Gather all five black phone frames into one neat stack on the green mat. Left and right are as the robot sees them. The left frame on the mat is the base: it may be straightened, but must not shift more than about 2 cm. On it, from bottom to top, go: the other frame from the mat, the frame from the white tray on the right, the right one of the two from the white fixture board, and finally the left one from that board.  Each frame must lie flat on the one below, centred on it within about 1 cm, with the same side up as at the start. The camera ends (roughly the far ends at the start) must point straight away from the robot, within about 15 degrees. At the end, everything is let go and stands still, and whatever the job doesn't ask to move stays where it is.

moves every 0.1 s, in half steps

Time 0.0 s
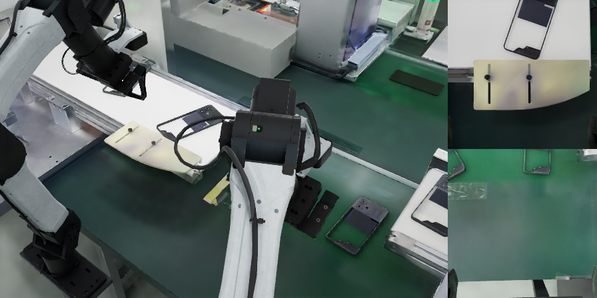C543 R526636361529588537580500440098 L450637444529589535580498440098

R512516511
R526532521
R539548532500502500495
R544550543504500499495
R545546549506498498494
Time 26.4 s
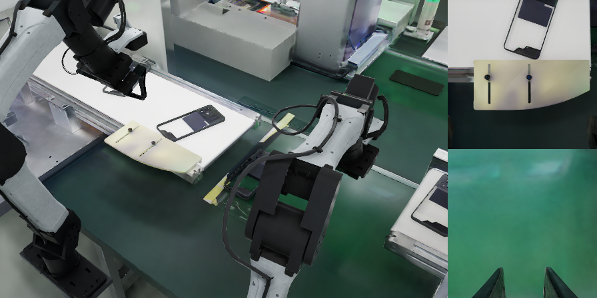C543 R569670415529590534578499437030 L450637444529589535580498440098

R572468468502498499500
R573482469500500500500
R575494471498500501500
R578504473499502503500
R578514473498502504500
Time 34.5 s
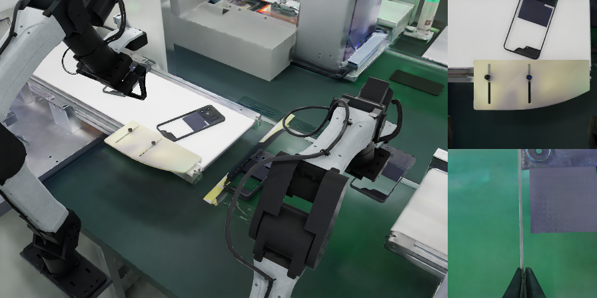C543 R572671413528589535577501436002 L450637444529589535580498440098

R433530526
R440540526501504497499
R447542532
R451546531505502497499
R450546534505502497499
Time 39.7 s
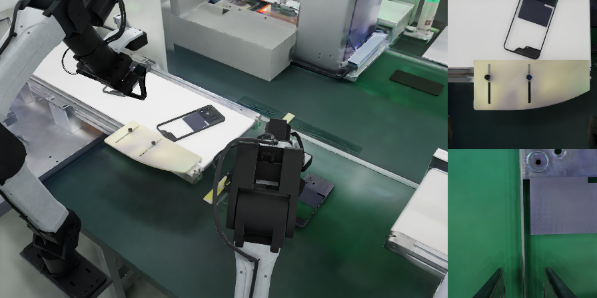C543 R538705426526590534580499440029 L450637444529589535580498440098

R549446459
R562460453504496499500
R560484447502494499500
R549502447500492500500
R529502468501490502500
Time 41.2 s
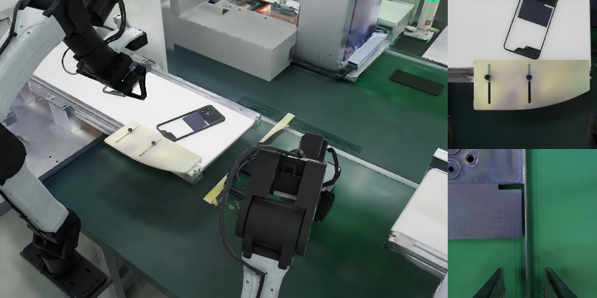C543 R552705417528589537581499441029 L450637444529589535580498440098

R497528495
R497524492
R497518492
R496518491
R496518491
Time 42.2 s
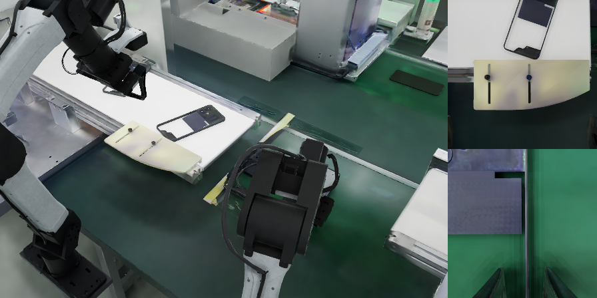C543 R552708416526589537582500442029 L450637444529589535580498440098

hold
hold
hold
R502500499500502500471
R500500500500502500471
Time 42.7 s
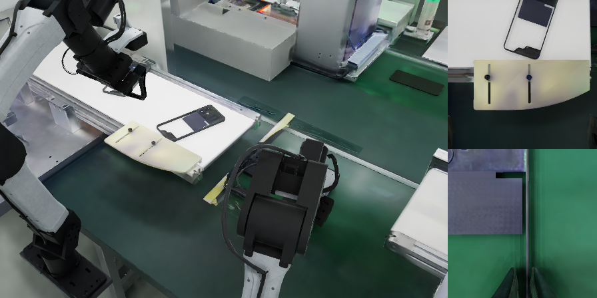C543 R552708416526589537582500442007 L450637444529589535580498440098

R500500500500502500489
hold
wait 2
R498466497
R497434495
R497414495
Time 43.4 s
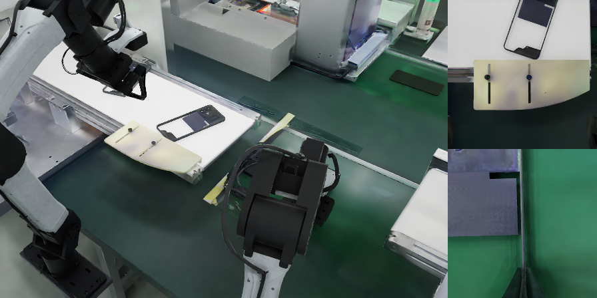C543 R552707415525590535581500442002 L450637444529589535580498440098

R495396496
R499404503
R499422503
R501446502
R501460502
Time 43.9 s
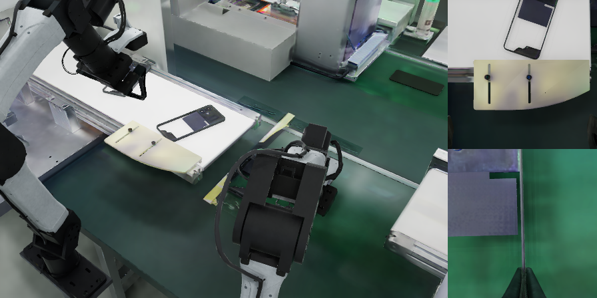C543 R551699414525591534581499442002 L450637444529589535580498440098

R502458506506500498499
R502456511508500497499
R481456525509500496499
R460458537509500496499
R441464548509502496499
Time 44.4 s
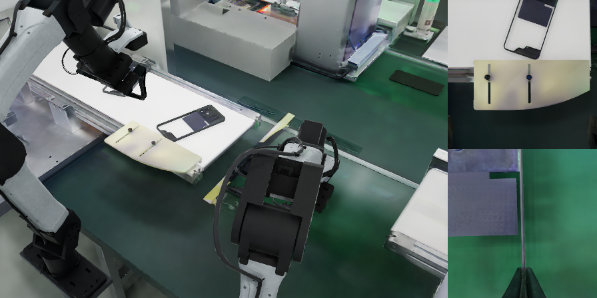C543 R549697415525591534581499442002 L450637444529589535580498440098

R427472550507502495499
R428482547505506497499
R432494542502508496499
R456504525499508498498
R463506520498508497499
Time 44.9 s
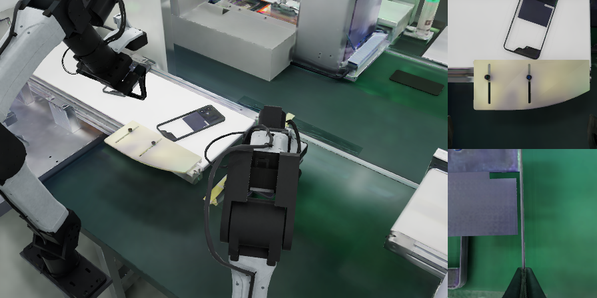C543 R533694424524589537582501443002 L450637444529589535580498440098

R470504520498508497499
R469500526499508496499
R471500522
R477504516
R486504515
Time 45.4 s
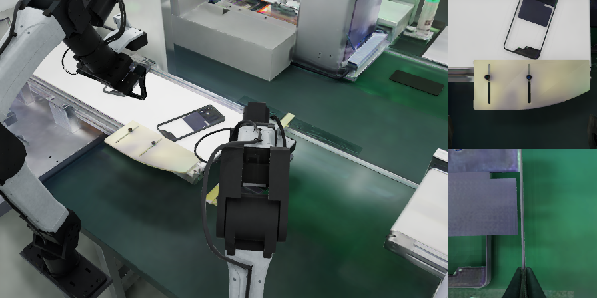C543 R527695428525589537581501442002 L450637444529589535580498440098

R487504516
R486504515
R486504515
R487504513
R489504515
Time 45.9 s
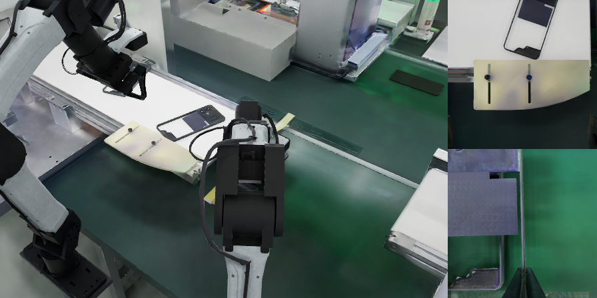C543 R524696430526590537581501441002 L450637444529589535580498440098

R491504511
R496502508
R499500506
R501500504
R501498504
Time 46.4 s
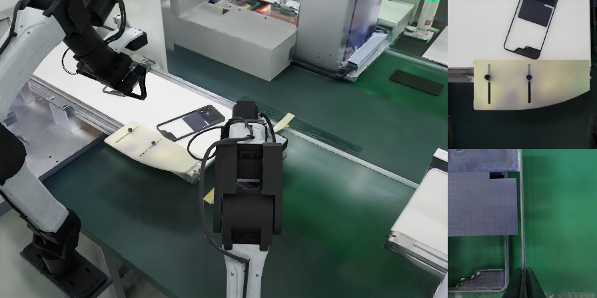C543 R523696431526589536580501440002 L450637444529589535580498440098

hold
hold
hold
hold
hold
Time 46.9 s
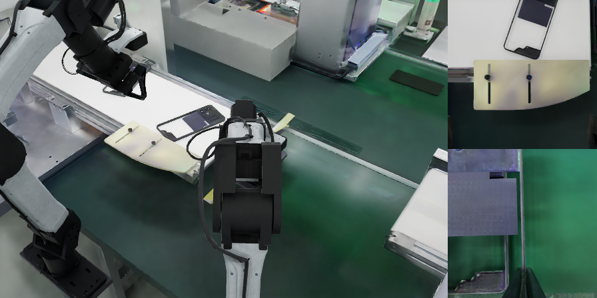C543 R523696431528589536580499440002 L450637444529589535580498440098

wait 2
R496514512
R493524522
R491526523
R493524522
R495514521
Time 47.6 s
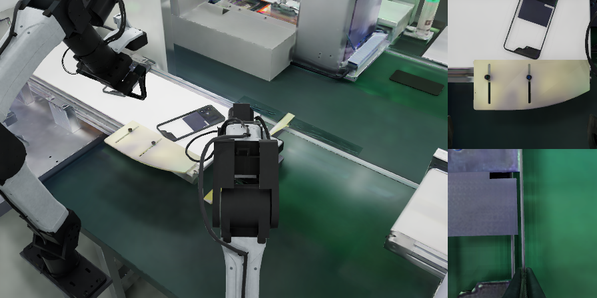C543 R522701434527590534580498440002 L450637444529589535580498440098

R496508522
R496508522
R497506517
R499508513
R501510509
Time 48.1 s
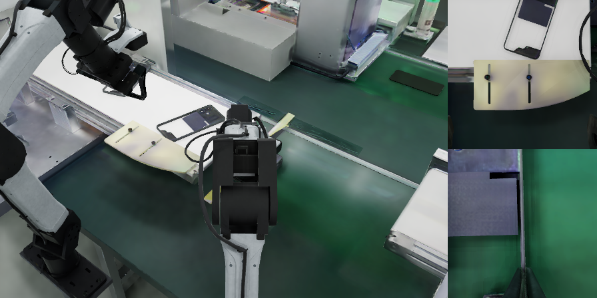C543 R521703436527590534580498440002 L450637444529589535580498440098

R501514509
R502514506
R499512503
R500508500
R502508499
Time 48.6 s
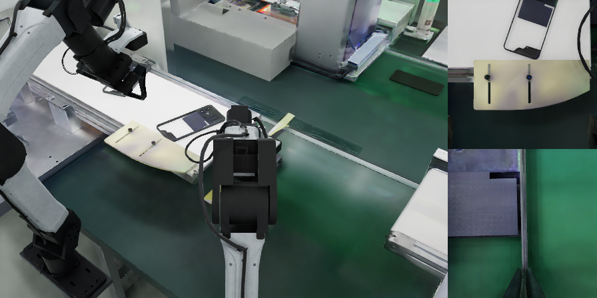C543 R521704437528589536580499440002 L450637444529589535580498440098

R501508497
R501508497
R499508496
R501508494
R499506496
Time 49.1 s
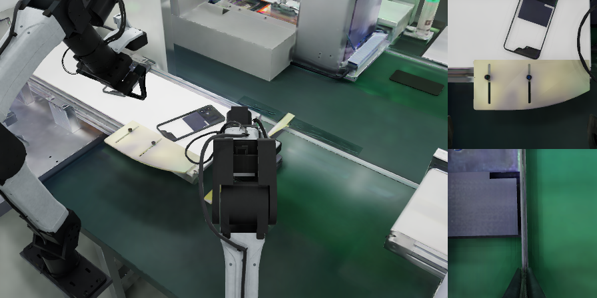C543 R521704437528589536580499440002 L450637444529589535580498440098

hold
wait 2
R501502497500500500528
R501502497500500500528
R499500498500500500519
hold
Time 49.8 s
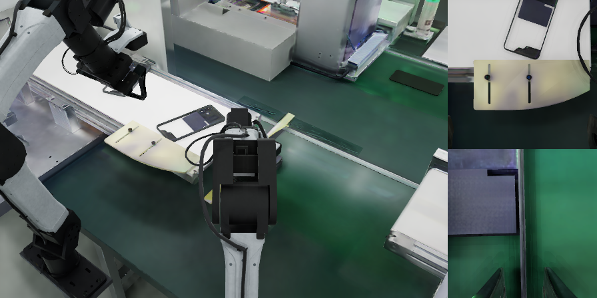C543 R521705437528589536580499440029 L450637444529589535580498440098

R499496503
R501496502
R501468502 L513518508500506500489
R501438502 L527538515500512500489
R508414487500500500506 L537556523500518500482
R516396474503500501506 L545560527503522501487
R518404466 L541542528504518499494
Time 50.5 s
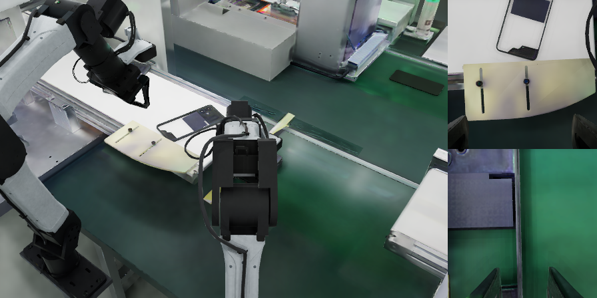C543 R521698435528590534580498440034 L453646446529590532577498436076

R525416451504500499508 L546544529506520498487
R535438435503498501508 L551550533505522497488
R543456417498498501511 L556564532503526498481
R546456418498498501508 L558568535503526498487
R540450424502496503512 L559568537505528497481
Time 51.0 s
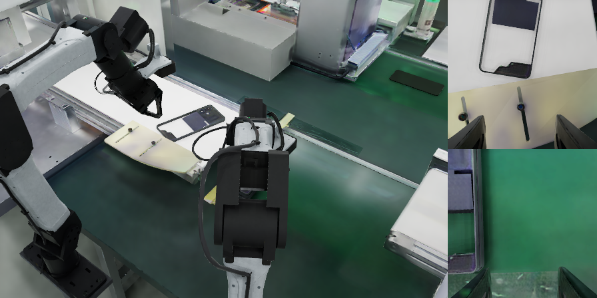C543 R528689422529589534579498439051 L461657450532591528568498427048

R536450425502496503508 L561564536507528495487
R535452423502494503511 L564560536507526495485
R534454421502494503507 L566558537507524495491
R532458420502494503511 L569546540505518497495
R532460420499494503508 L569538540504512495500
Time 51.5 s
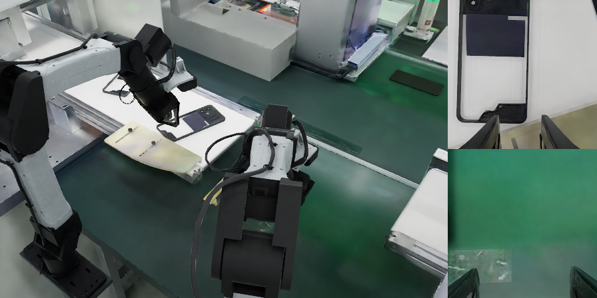C543 R536682407529589535579499438068 L472670456535591524558499419031

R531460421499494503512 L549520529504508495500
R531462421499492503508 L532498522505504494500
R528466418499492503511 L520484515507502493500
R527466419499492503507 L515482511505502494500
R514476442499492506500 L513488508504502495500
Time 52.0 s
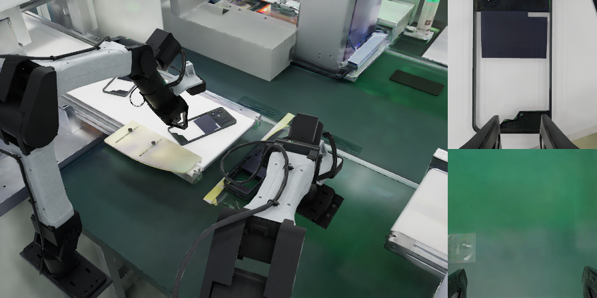C543 R544675394530588535578499437084 L476673459536590524557499418030

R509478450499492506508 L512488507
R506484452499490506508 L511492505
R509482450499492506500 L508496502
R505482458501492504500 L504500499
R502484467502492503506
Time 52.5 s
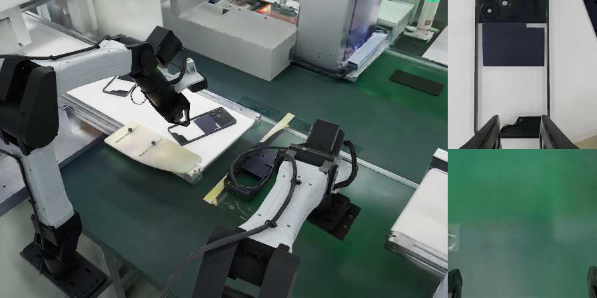C543 R548672385529589535578499438093 L477671459538589525556499417030

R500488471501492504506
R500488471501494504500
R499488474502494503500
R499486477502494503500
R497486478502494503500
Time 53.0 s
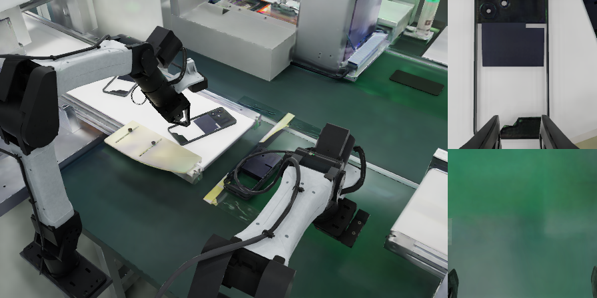C543 R550671381529589535579498438097 L477671459538589525556499417030

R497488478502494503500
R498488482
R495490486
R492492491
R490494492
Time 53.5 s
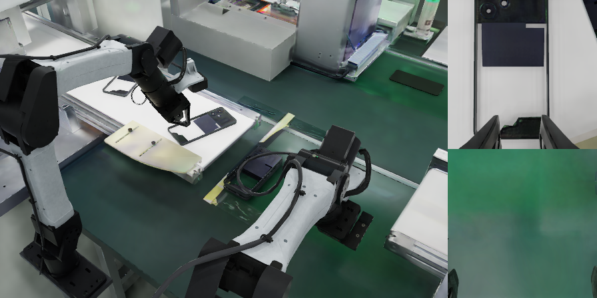C543 R550670379529589535579498439097 L477671459538589525556499417030

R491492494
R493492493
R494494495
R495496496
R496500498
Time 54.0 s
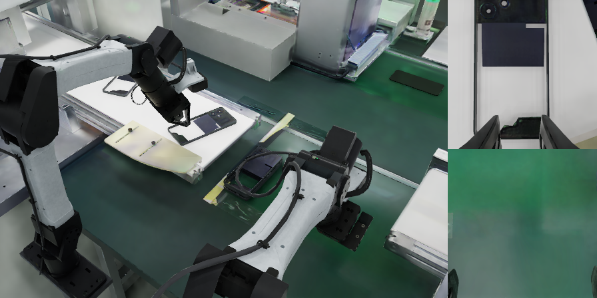C543 R549669378527589537580500440097 L477671459538589525556499417030

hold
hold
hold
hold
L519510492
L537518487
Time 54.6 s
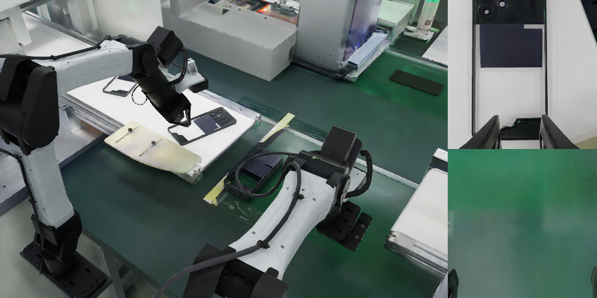C543 R549669378526589537580500441097 L479671459538589524555499417030

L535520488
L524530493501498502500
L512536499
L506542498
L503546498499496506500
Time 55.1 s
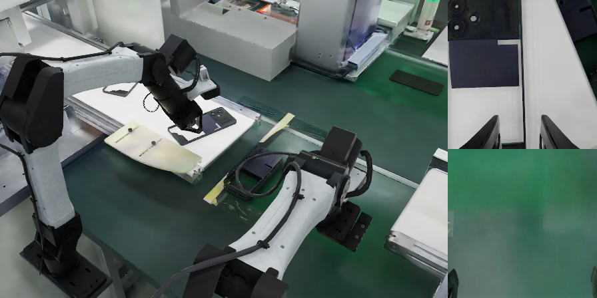C543 R549669378526589537580500441097 L485675457540589524553499416030

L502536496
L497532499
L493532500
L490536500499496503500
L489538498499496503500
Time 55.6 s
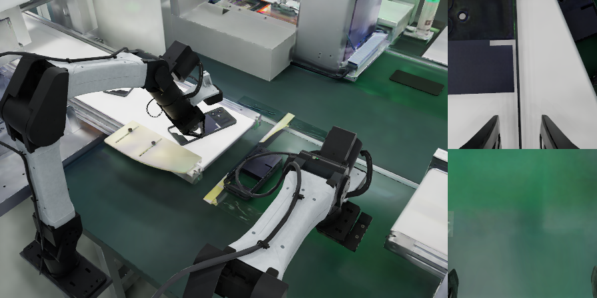C543 R549669378526589537580500441097 L486678457540589524553499415030

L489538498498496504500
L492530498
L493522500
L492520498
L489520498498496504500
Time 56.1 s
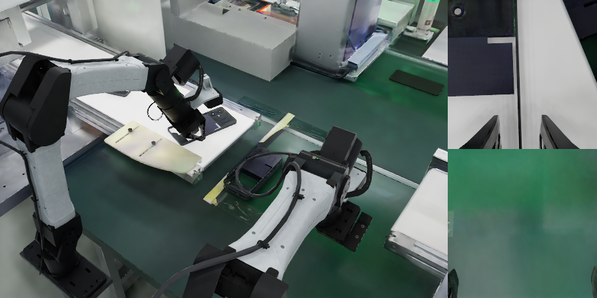C543 R549669378526589537580500441097 L486680457540588524553499415030

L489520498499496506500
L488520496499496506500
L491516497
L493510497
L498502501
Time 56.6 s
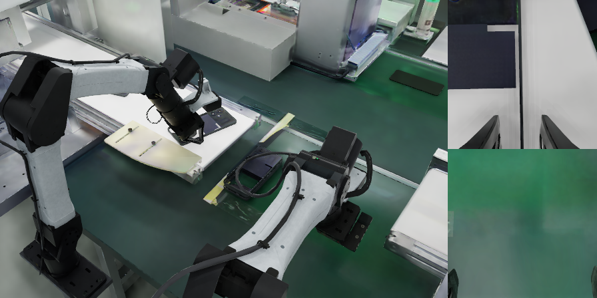C543 R549669378526589537580500441097 L485682456538589524555499416030

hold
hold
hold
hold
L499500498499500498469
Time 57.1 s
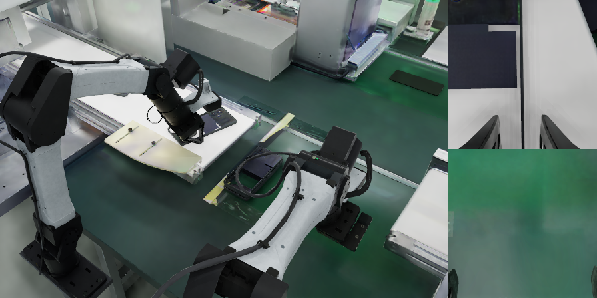C543 R549669378526589537580500441097 L485682457538589525555500416030

L499500498499500498469
L499502498499500498489
hold
hold
L499500496
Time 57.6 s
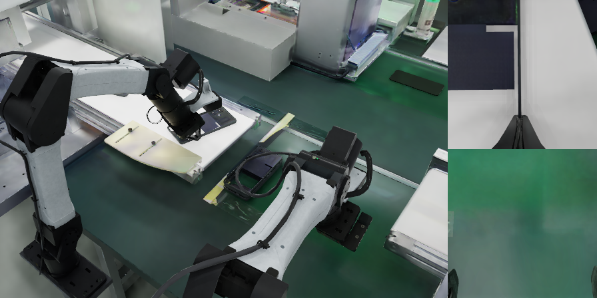C543 R549669378526589537580500441097 L485682457538589525555500416002

L506472505
L513446515
L517428522
L522420526
L515442514
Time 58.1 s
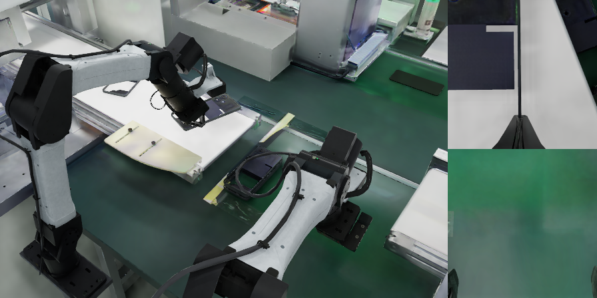C543 R549669378526589537580500441097 L488673460539588526555500416002

L506466505
L502484499
L502488499
L504486502
L506482505
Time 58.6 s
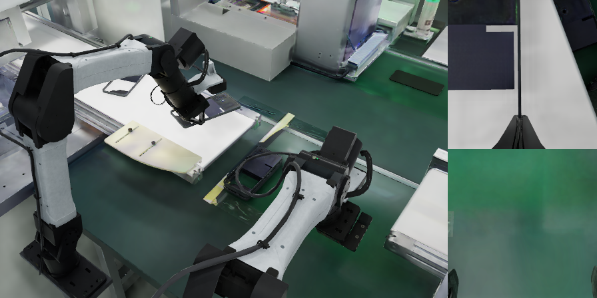C543 R549669378526589537580500441097 L488672460537590523555499416002

L526482492502494499498
L543486478503484498498
L557494463502476499498
L563500457503468501498
L558500465503460501498
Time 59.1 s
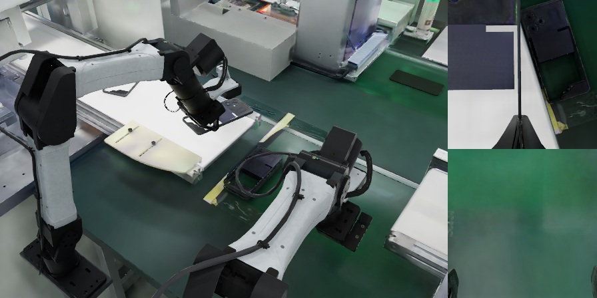C543 R549669378526589537580500441097 L496671452536590524559498419003

L558498472506456501498
L557494478507454500498
L555492474507454500498
L551496472507460500498
L550498471506466501498
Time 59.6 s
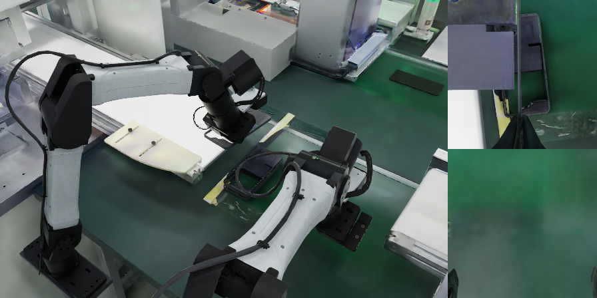C543 R549669378526589537580500441097 L512672441531590531574498433003

L549500469507474503498
L551498468507480503498
L545512470507484503498
L540526473507488503498
L521550488507488503498
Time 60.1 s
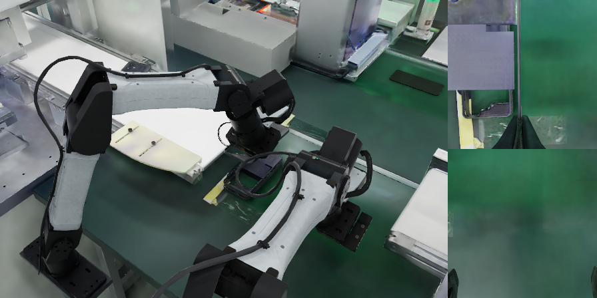C543 R549669378526589537580500441097 L523674433529590533578498438003

L513564501507490503498
L503550512508492502498
L500552514508494502498
L501548516509494499498
L500548514509494499498
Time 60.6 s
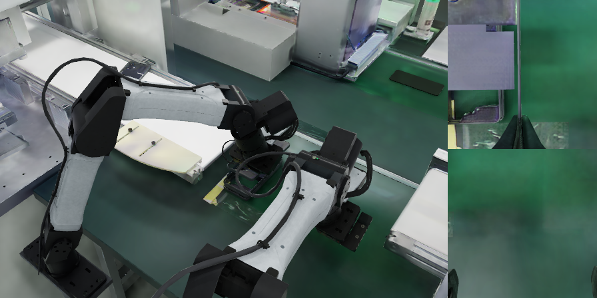C543 R549669378526589537580500441097 L524685430527591533579498439003

L500540514510496500498
L498532518510496500498
L493528522510496500498
L489526522508496502498
L487524521508496502498
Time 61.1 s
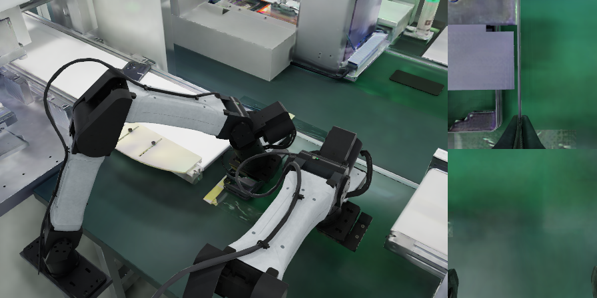C543 R549669378526589537580500441097 L524691431528590533580498439003

L486520522508496502498
L485520525508496502498
L484516523507498503498
L487510521508498502498
L491504518508498502498
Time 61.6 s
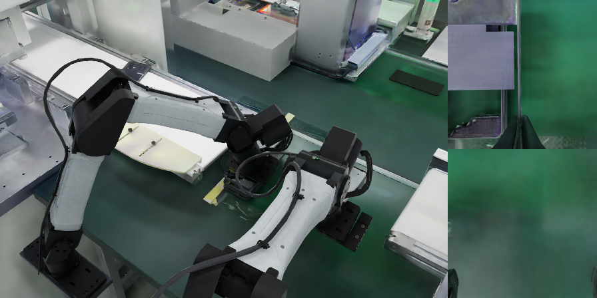C543 R549669378526589537580500441097 L523694432527590534580498441003

L492504513507500503498
L492500513507500503498
L492500513507500503498
L492502513507500503498
L492500510507498503498
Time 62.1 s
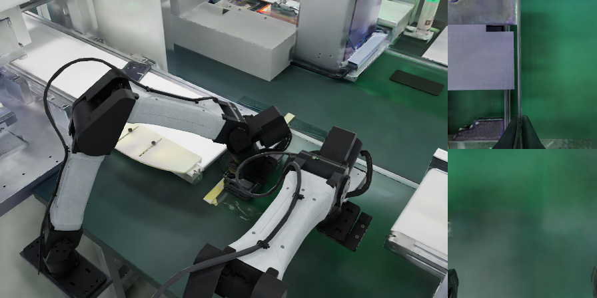C543 R549669378526589537580500441097 L522694433527590535580499440003

L496498508
L498496504
hold
hold
hold
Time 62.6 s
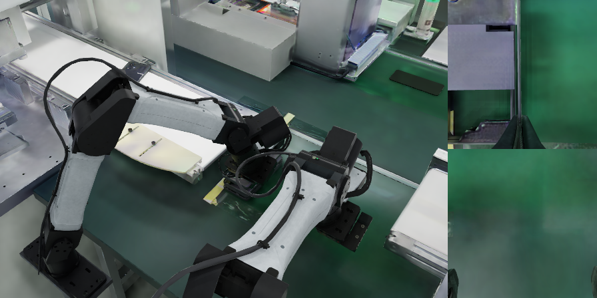C543 R549669378526589537580500441097 L522694434526589537581501441003

L502496499
L502496499
L502496499
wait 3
L502510511
L502520518
L503524522
L502534521
L503542515
L502548511495504503498
